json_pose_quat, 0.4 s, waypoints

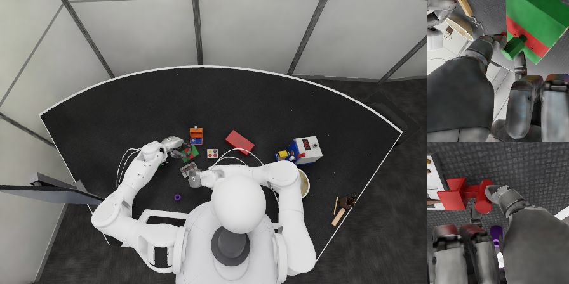R 314 157 62, 26 -4 -97, -17 -99 0, 18, tips -49 -83 194, -47 -109 194, -28 -79 95, -8 -80 88, 11 -86 81. L 452 210 149, -15 -60 -79, 99 -14 -8, 16, tips -46 86 188, -46 113 190, -26 85 90, -5 87 85, 13 92 75. Camera 33 53 1293, 40 2 -92, 6 -100 0
{"right": {"position": [0.314, 0.157, 0.062], "rotation": [0.010, 0.988, -0.086, 0.131], "gripper": 0.018, "thumb": [-0.049, -0.083, 0.194], "index": [-0.047, -0.109, 0.194], "middle": [-0.028, -0.079, 0.095], "ring": [-0.008, -0.080, 0.088], "little": [0.011, -0.086, 0.081]}, "left": {"position": [0.452, 0.210, 0.149], "rotation": [0.183, 0.706, 0.628, -0.271], "gripper": 0.016, "thumb": [-0.046, 0.086, 0.188], "index": [-0.046, 0.113, 0.190], "middle": [-0.026, 0.085, 0.090], "ring": [-0.005, 0.087, 0.085], "little": [0.013, 0.092, 0.075]}}

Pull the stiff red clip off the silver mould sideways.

{"right": {"rotation": [0.010, 0.988, -0.085, 0.131], "gripper": 0.005, "index": [-0.047, -0.110, 0.194]}, "left": {"position": [0.472, 0.313, 0.164], "rotation": [0.189, 0.653, 0.712, -0.177], "gripper": 0.000}}
